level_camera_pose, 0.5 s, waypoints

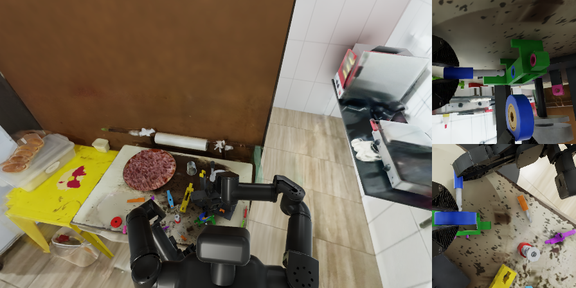R -37 1077 487, -27 95 -13, -37 2 93, 18. L -14 1170 393, 70 24 67, 24 -97 10, 16. Camera 1207, 1 73 68, 100 -2 0
R491769372473595487463502593018 L496792348570524567524403510016

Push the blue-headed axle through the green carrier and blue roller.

R490770373474596487461502592000 L497792348570525567524403510000
